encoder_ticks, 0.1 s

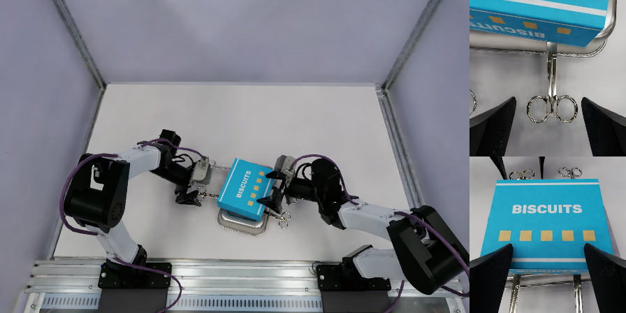R joints 28 74 19 34 -40 -13, 235 -61 116, 33 91 -27, 94 -34 0, 83. L joints -15 98 52 -39 50 84, 248 132 51, -14 -76 -63, -98 18 0, 73. Camera -180 18 965, 52 1 -85, 1 -100 -1
2369,2889,2269,2439,1597,1896,83,1880,3165,2635,1609,2622,3004,73

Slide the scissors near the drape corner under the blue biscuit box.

2369,2889,2269,2439,1597,1896,84,1878,3140,2630,1612,2633,3001,74
